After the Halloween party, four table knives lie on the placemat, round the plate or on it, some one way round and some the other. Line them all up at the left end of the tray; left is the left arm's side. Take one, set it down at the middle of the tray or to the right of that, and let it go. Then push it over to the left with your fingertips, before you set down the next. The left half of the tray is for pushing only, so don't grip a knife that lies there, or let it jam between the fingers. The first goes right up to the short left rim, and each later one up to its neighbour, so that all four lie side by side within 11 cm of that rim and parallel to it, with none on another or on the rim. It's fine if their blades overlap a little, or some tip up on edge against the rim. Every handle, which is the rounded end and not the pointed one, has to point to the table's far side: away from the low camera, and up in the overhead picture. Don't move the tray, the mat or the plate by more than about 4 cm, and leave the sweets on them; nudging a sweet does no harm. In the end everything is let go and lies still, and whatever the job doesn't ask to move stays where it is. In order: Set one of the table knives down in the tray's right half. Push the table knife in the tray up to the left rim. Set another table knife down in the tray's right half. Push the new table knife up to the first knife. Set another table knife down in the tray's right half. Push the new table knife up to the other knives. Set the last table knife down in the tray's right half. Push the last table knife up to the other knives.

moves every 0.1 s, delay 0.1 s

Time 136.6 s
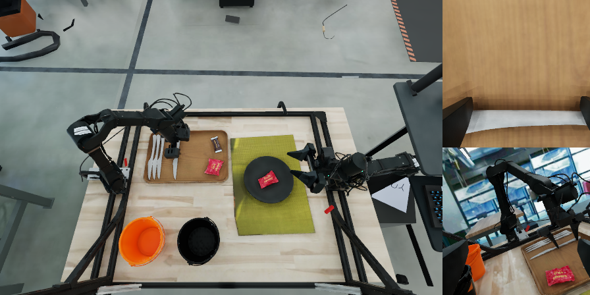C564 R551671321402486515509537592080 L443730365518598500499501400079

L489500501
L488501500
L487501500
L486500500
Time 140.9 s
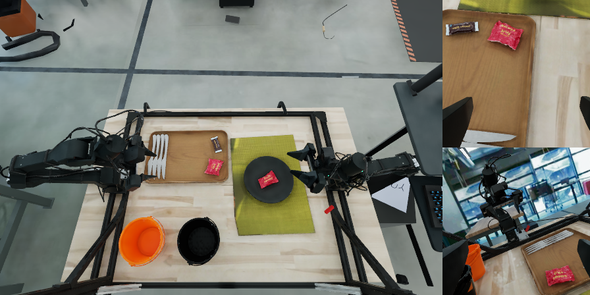C564 R551671321402486515509537592080 L434684322569572511515501401079

hold
hold
hold
hold
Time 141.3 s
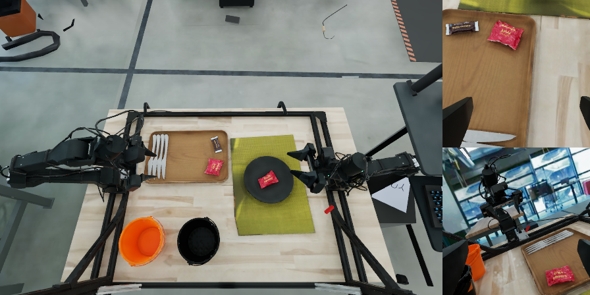C564 R551671321402486515509537592080 L434685322569572511515501401079

hold
hold
hold
hold
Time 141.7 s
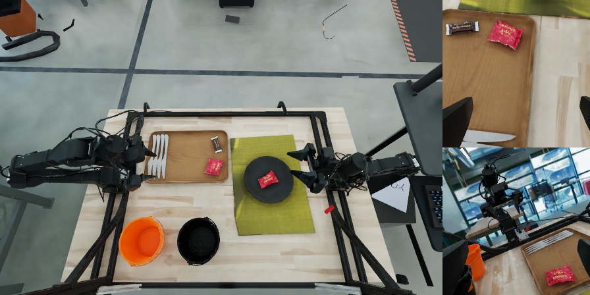C564 R551671321402486515509537592080 L434685322569572511515501401079

hold
hold
hold
hold
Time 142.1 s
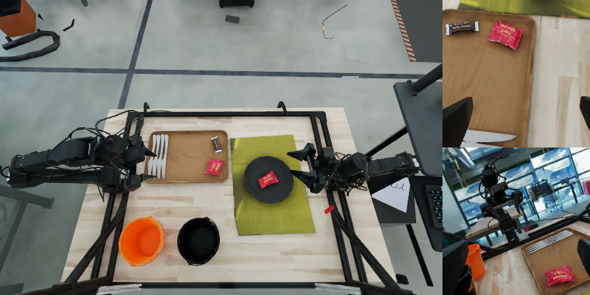C564 R551671321402486515509537592080 L434685322569572511515501401079

done
